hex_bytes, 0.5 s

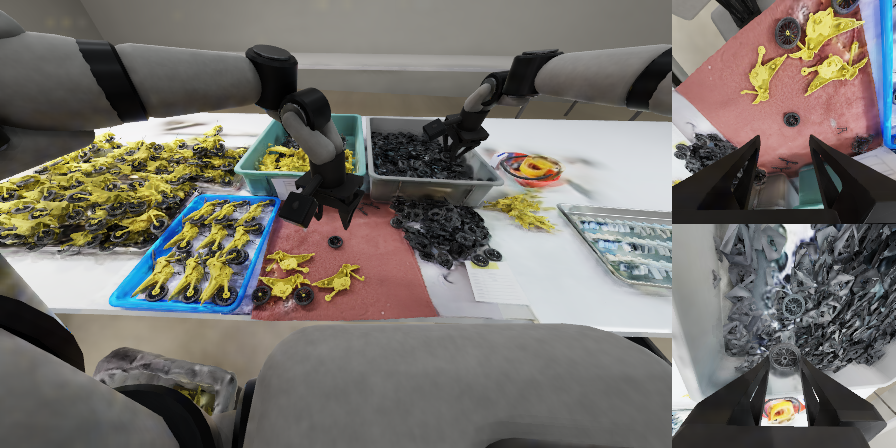R 335 276 554, 4 97 23, -19 -21 96, 36. L -4 282 287, 7 100 -4, -88 8 47, 59. Base. Camera 394, 1 72 70, 100 -1 0

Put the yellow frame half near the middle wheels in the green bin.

7E98197EA7EE7F6818C6C9D26A9924741819C4254D800800800
